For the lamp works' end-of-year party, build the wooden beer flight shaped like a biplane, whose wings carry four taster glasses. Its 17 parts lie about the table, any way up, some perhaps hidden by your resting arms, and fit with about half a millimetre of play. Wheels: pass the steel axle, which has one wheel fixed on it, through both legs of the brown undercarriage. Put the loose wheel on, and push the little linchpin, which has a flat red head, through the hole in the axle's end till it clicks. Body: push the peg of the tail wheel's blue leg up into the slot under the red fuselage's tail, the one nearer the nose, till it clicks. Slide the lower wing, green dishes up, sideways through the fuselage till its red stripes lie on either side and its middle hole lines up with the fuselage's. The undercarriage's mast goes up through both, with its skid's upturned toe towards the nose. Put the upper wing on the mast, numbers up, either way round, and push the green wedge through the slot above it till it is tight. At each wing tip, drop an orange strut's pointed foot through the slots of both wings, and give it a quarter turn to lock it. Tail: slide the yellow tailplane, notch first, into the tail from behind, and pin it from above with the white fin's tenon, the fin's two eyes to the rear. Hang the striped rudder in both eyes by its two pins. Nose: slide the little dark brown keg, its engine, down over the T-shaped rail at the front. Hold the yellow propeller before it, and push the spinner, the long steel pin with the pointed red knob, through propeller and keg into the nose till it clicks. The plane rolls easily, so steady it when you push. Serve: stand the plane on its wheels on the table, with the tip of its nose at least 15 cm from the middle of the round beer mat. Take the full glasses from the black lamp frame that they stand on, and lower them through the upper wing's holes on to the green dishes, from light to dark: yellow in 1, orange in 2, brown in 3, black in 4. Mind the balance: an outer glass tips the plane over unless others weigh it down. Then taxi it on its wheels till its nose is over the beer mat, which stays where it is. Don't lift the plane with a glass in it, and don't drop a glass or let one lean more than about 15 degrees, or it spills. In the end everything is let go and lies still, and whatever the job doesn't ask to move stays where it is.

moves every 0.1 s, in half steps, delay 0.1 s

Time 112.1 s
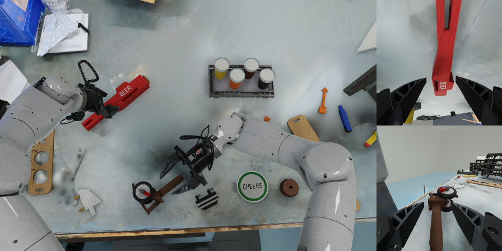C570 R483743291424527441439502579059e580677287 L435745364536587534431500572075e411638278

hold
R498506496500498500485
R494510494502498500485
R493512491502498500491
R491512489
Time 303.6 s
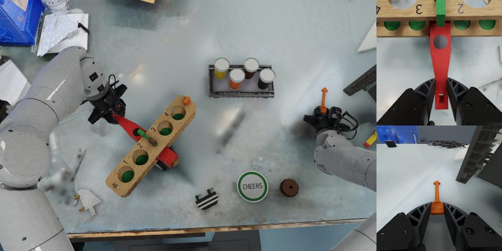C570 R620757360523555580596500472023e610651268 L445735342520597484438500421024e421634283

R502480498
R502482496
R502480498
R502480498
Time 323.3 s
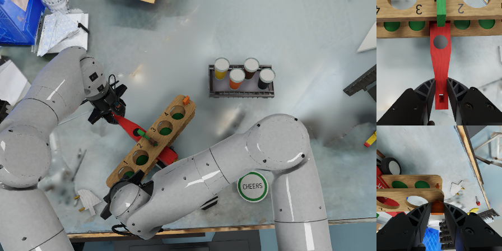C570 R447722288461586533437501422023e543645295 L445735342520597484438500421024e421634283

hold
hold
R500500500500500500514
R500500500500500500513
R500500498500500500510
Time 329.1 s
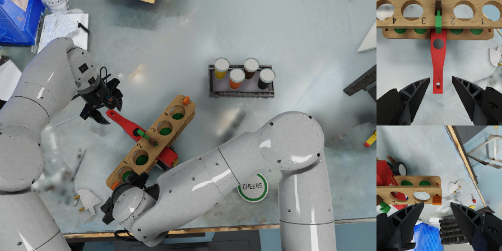C570 R451714285461586532437500423059e547640294 L441726343524596486445501416059e418629280

L462462529515446483500e465460461
L444454532517434481500e459456453
L423450537519424481500e456454443
L401452533517416481500e452456435
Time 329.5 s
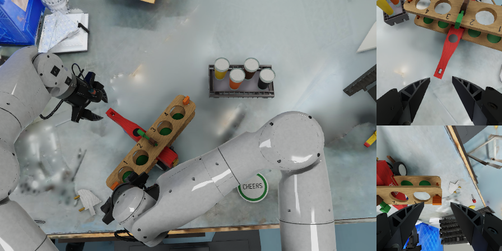C570 R451714285461586532437500423059e547640294 L430720348536593509490514401059e411622271

L378456524517408479500e451462428
L357466506515402479500e449466420
L343482481511398481500e452472416
L341500455505398482500e454480415
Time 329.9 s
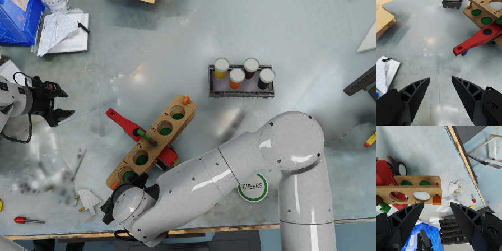C570 R451714285461586532437500423059e547640294 L402717347530586541558518421059e402616257

L351520426499400482500e456490415
L375540401493406479500e459498419
L404556381486414477500e463506423
L435566373482422477500e467512432
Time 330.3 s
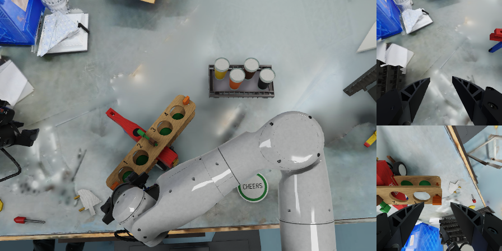C570 R451714285461586532437500423059e547640294 L375728325509588547597503476059e394616242

L468566380479434479500e472516440
L495562391479448479500e477516450
L510550412483460481500e483516461
L514536437487472487500e488512471
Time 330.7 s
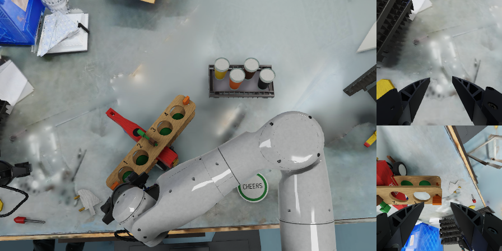C570 R451714285461586532437500423059e547640294 L372742300506594534598487517059e389618232

L512516469492484493500e493508481
L504500496500494498500e497502492
L497494510
L495492512
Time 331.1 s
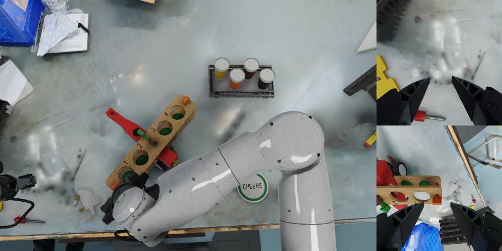C570 R451714285461586532437500423059e547640294 L374745295507595530596485524059e388620229

L495492512
L495492512
L495492512
L495492512
L495494510
L497496508
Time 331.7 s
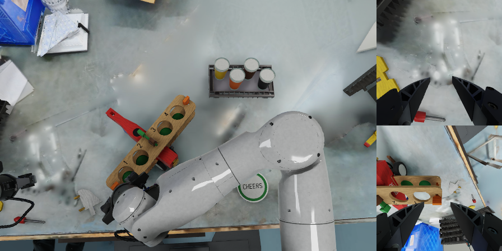C570 R451714285461586532437501423059e547640294 L373745296507595531596485524059e388619229

L500498504
hold
hold
L478502494500490502500e498504496
L430508473497468508500e493510483
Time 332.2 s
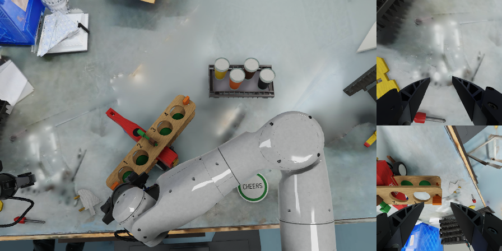C570 R451714285461586532437501423059e547640294 L372745296506595532595486526059e387620228

L384520440493448514500e486518469
L372526413487438515500e485524463
L394526406487444511500e486524467
L436518433492462505500e492518477
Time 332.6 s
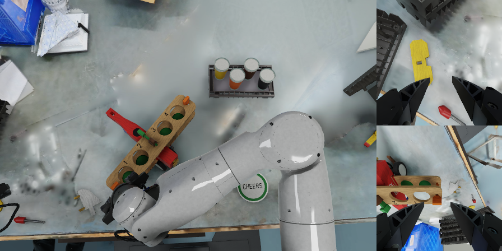C570 R451714285461586532437501423059e547640294 L348749280484596522578499562059e385623224

L476508472496484502500e497508492
L496502498
hold
hold
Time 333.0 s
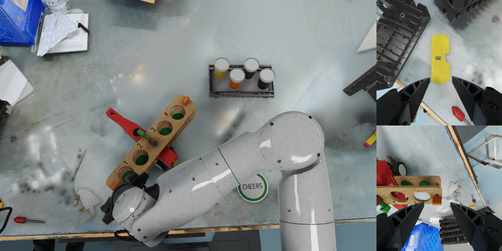C570 R451714285461586532437501423059e547640294 L345750276482596519574500568059e384625222

hold
L500512500500500498513
L498522502500502498513
L500518502500502500508
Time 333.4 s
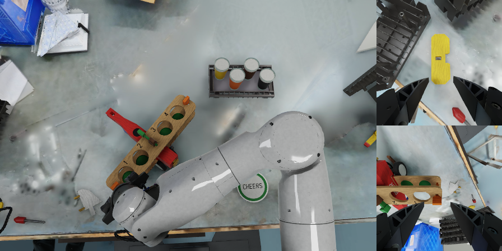C570 R451714285461586532437501423059e547640294 L344752276483597519574500567070e384626222

L500516502
L498516504
L496518504
L496518506
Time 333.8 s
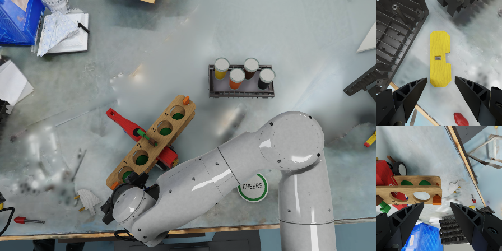C570 R451714285461586532437501423059e547640294 L344755277483597519574500567070e383629222

L498512502
L500508500
L498504502
L498506502
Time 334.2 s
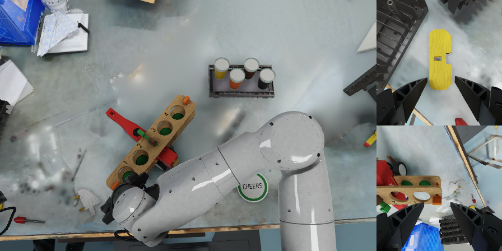C570 R451714285461586532437501423059e547640294 L344757278483597519574500567070e382631222

L498506500
hold
hold
L500500500500500500460
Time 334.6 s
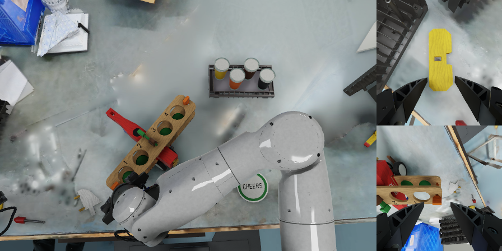C570 R451714285461586532437501423059e547640294 L344758277483597519574500567070e382632222

L500500500500500500460
L500500502500500500460
L500500502500500500460
L500500500500500500460
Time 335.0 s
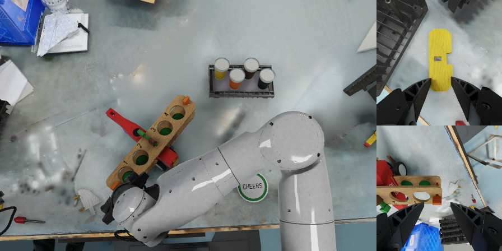C570 R451714285461586532437501423059e547640294 L344758278483597520574500567050e382632222

L500500498500500500460
L500492498
L500482500
L498476502
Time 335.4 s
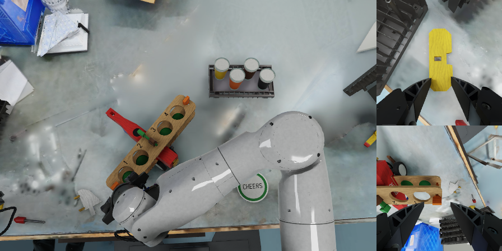C570 R451714285461586532437501423059e547640294 L344757277483597519574500567050e382631222

L498476502
L500476500
L500476500
L500484500
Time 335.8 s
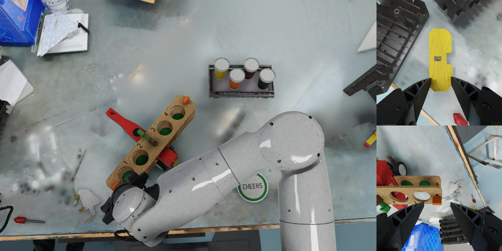C570 R451714285461586532437501423059e547640294 L344752277483597519574500567050e383628222

L500494500
hold
hold
R523502520506496500500e524480498
R574506557512492499500e577438485
